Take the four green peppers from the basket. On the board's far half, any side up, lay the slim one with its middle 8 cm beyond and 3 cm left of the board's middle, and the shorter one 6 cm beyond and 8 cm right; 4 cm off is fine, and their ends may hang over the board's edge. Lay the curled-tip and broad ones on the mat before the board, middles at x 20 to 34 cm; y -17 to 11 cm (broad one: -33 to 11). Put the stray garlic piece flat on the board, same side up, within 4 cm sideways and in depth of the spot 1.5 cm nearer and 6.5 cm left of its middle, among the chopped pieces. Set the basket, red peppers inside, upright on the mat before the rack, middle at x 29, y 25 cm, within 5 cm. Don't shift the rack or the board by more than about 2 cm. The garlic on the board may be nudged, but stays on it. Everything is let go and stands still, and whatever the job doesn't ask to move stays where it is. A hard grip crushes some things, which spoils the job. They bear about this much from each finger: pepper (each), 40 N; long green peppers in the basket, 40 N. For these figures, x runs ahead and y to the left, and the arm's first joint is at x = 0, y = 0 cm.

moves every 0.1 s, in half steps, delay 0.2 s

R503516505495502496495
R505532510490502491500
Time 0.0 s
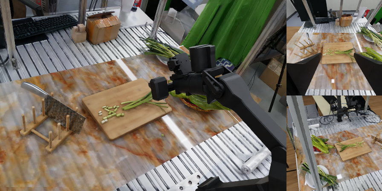C543 R542621401454563563582502557086

R520570518477504481488
R529598523466506473491
R540620520457508469483
R548624514453508468490
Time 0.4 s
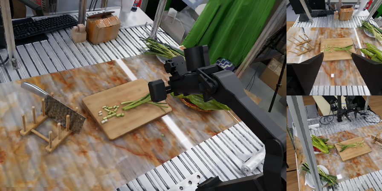C543 R546634404464576554584500554067

R557624504449508466480
R560620495449508468493
R561620484450508473476
R559622482451508475491
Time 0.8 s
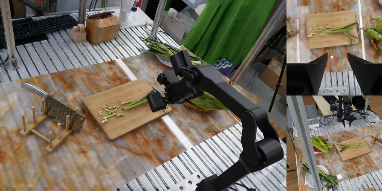C543 R556658405486596526587499550035

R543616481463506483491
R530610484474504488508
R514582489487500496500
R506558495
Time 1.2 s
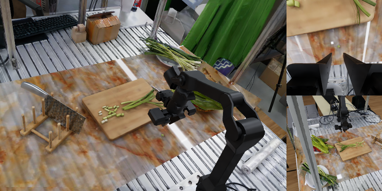C543 R566682401499600500589501546024

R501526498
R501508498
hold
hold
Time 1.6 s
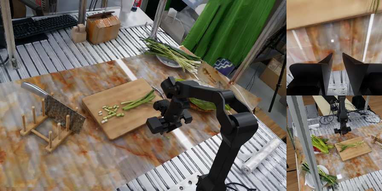C543 R567689400500600497589501546025

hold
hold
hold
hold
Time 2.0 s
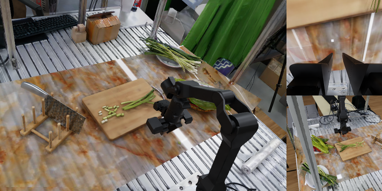C543 R567689400500600497589501546025

R521502498500502500500
R542502498500504500500
R569508491500508500500
R583510487501510498500
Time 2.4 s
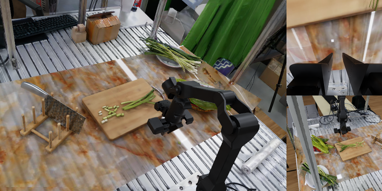C543 R570689400499600497589502545025

R568508487501508498500
R548506487500506500500
R523502494
R509500498
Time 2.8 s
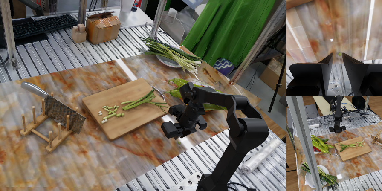C543 R583690397500600498592501540025

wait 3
R500502500500504500500
R500504500500510500500
R501506498500520500500
R501508498500528500500
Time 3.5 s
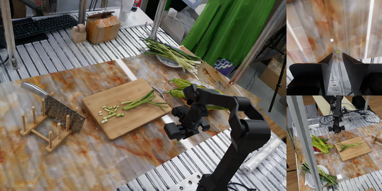C543 R584691397499600498593501538025

R501508498500522500500
R501506498500522500500
R501508496500526500500
R503508497500524500500
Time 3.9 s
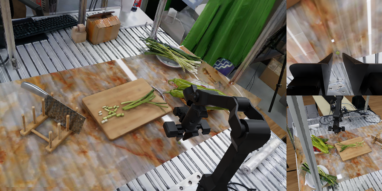C543 R584692397499600498598501520025

R501508498500522500500
R501508498500522500500
R501508498498518499500
R501508498498510499500
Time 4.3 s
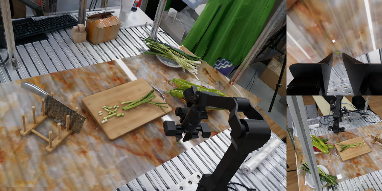C543 R585693396499600499600501504025

R500508500500506500500
R501510498500506500500
R500506500
R501508498
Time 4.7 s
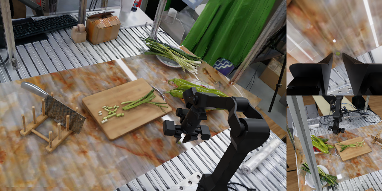C543 R585695396499600499600501500025

R501510498
R501510498
R501510498
R500500500
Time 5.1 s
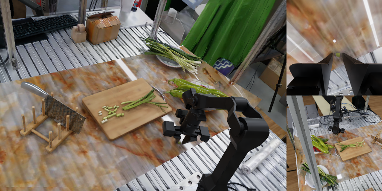C543 R585696396499600499600501500025

R500500500
hold
hold
R500502500500500500495
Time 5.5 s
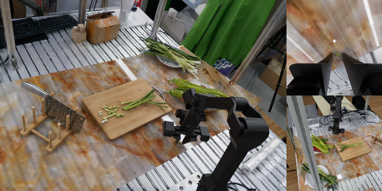C543 R585696396499600498600501500025

R500502500500500500495
R500502500500500500492
R498500501501500502493
R498500499500500500495
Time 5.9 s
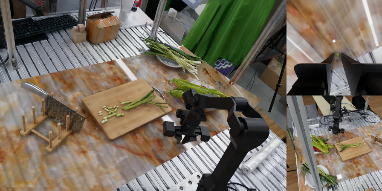C543 R585696396500600499600500500014

R498502499500500500495
R499500502500500500495
R501502498500500500495
R501502498500502500495
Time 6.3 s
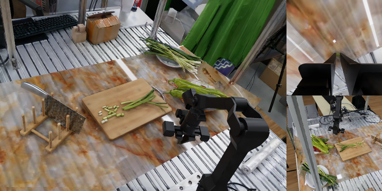C543 R585696396499600499600501500008

R501502498498502499495
R500500500500500500506
hold
hold
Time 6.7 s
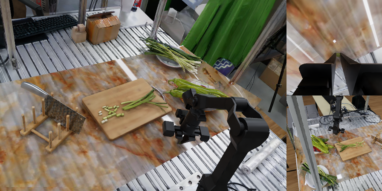C543 R585696396499600499600501500008

hold
hold
R493480504
R485460510
R469442522500494500500
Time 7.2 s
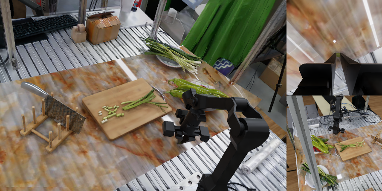C543 R584694397499600499600501500008

R456434531500490500500
R432442547502478501500
R416456559500468500500
R400472562500462500500
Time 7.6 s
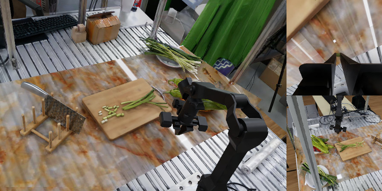C543 R573683404499600498599501510008

R395478561500458500500
R385488550500456500500
R381492542500456500500
R378498527500458500500
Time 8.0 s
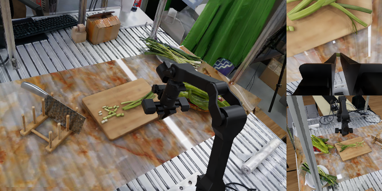C543 R555680414500600498594501535008

R377502520499458502500
R387510515499466502500
R400516514500474500500
R430516511500488500500
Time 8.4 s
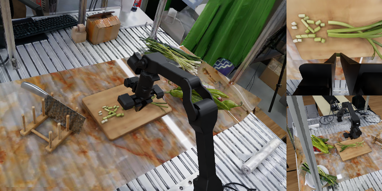C543 R528682419500600497578502562008

R454514509
R479508506
R493500504
hold
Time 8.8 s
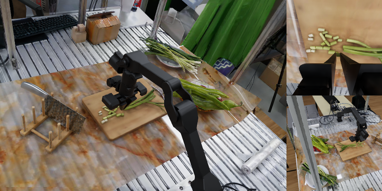C543 R521685420501600496576502565008

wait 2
R492510506
R486522513502498501500
R489524509
R496522505
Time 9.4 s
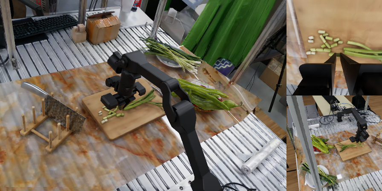C543 R519687421501600497576502565008

R499516502
R500516500
R499508502
hold
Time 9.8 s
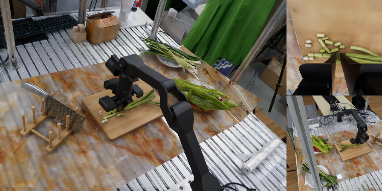C543 R519691422500600497576502565008

hold
hold
R500500500500500500514
R500500500501500498508
hold
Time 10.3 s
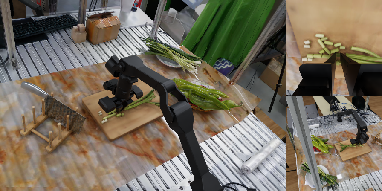C543 R518691422500600497576502565013

R500500500500500500495
hold
hold
hold
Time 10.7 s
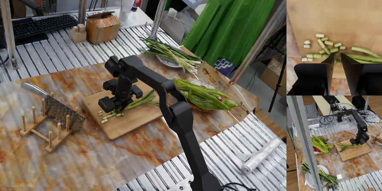C543 R518691422501600497576501565015

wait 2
R499478502
R500458500502500501500
R499434502508500507500
R503424505512500510500
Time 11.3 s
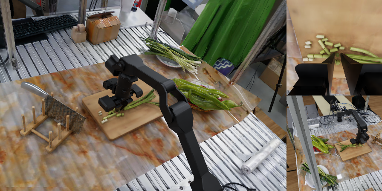C543 R518687422501600498576501565014

R525434522514498510500
R546446536512496508500
R579464559512494503506
R600470571512492501506
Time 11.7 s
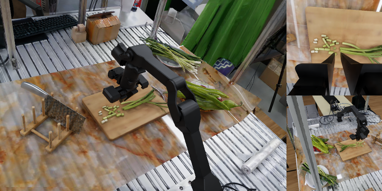C543 R525673428494600507575500566016

R615476569511490499507
R620476566511490499500
R621476556513490500507
R623476551513490498505
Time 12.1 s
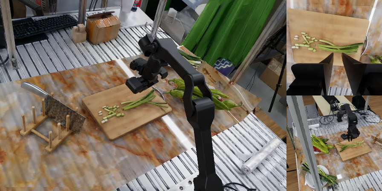C543 R544669440493599513571496570024

R627476543514492496506
R629476538512492493500
R631474528513492491506
R634474520513492491500
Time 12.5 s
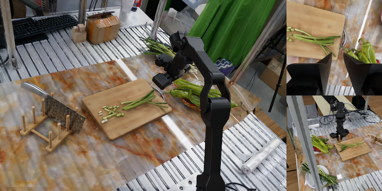C543 R569663450493597522567488573031

R631478514511492491507
R629482509510492488500
R605498506507494490500
R579516507507494492500
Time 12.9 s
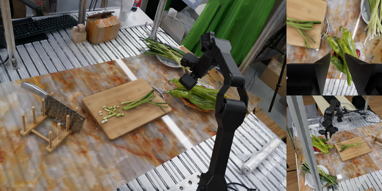C543 R596659453498596529562478576040

R541530508503496497500
R518540509
R503524505
R501510502
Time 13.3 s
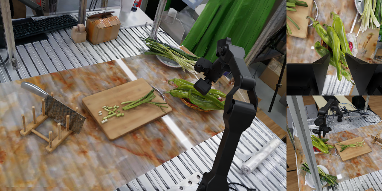C543 R606663454500595532559474577040

hold
hold
R500514506
R500526513
R499538516
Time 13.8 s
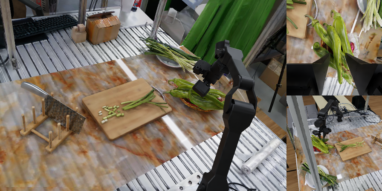C543 R606665455500595532559474577040

R499542516500498500500
R500538515
R499532510
R500522508
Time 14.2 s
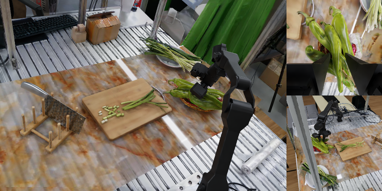C543 R607672458499595532559474577040

R500516506
R499510502500500500495
R502504501500500500495
R500502500500498500491
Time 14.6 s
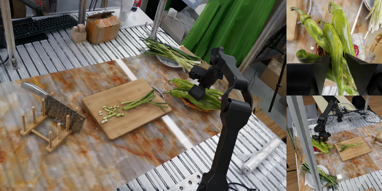C543 R607676459499595532558474577036

R500498500501500498491
R500500500500500500491
R500500500500500500491
R500500500500500500491
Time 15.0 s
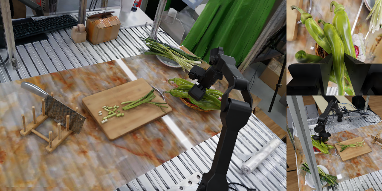C543 R606676459499595532558474577025

R500500500500500500491
R502500501500500500491
R500500500500500500495
R500500500500500500495
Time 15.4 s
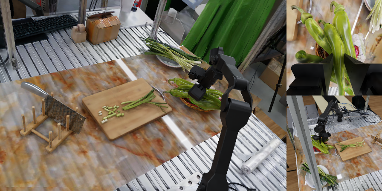C543 R606676459499595532558474577021

R500500500500500500495
R500500500500500500505
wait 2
R499476498
R500450494
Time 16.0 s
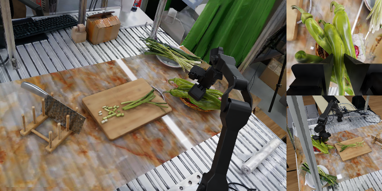C543 R606676459499595532558474577021

R490436493502496501500
R479432492504492501500
R449456504504482501500
R423478515506474502500
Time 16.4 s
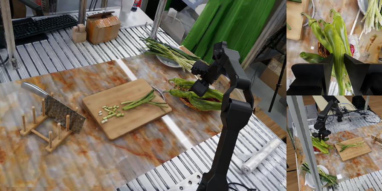C543 R604664458498594533555474579021

R393498523509464505500
R376512524508458507500
R368516517508456507500
R365514513511456505500
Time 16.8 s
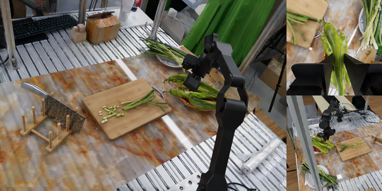C543 R585663462488592536538471588021

R365512504511456505500
R365516500511456505500
R363514491510456507500
R367514484510456507500
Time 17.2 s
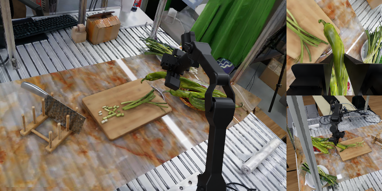C543 R558666463473589536511466593021

R367512476510456507500
R369512472510458507500
R371510464510458507500
R371510458510458507500
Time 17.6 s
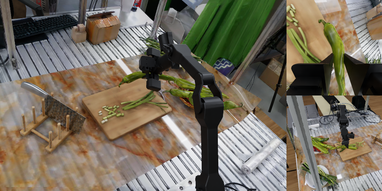C543 R532669458458585532486459590021

R387518459508464507500
R405526462508470507500
R438540476505480504500
R460548486503488503500
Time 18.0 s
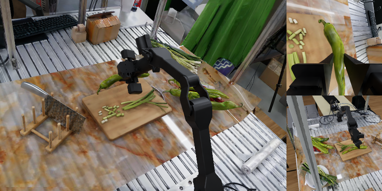C543 R509672450446581525466452581021

R479544492
R489536495
R492524498
R494518498
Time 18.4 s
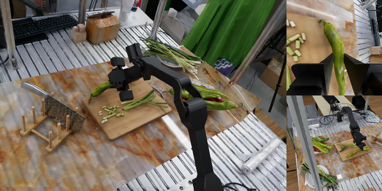C543 R503681448444580523462451578021

R498512499
R500504500
hold
hold
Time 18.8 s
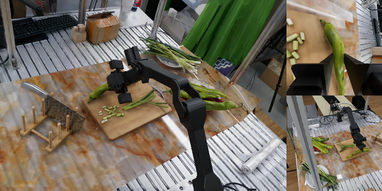C543 R503683448444579523462450578021

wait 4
R500500500500500500514
R500502500500500500511
R500500500500500500505
hold
hold
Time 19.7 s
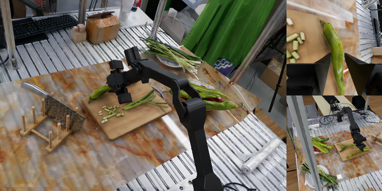C543 R503684448444580523462451578030

hold
hold
hold
R507504492
R515508484
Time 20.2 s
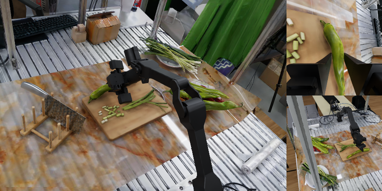C543 R503684447444579523462451578031

R519514477500500500505
R521512479500500500505
R518500482500500500518
R518490487500500500515
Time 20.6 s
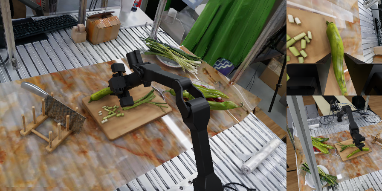C543 R506686444444579523462451578036

R525468486501500498507
R529452486
R543446494
R556448502501504498500
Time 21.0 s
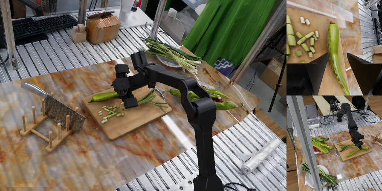C543 R511680441444580523462451578051

R585460523500510492500
R601468538501512490500
R618478545500514487500
R624480547500514487500
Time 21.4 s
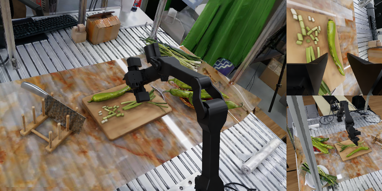C543 R526671445448581526465452580051

R626482539498514487500
R628482531497516489500
R629482521497516489500
R630482517497514489500
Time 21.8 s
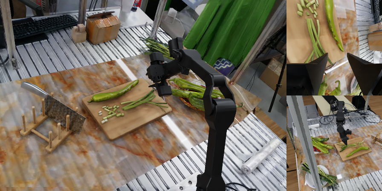C543 R551667454458585530469455584051

R631480507495514488505
R631478501495514488505
R632480491495514490500
R632480484495514490500
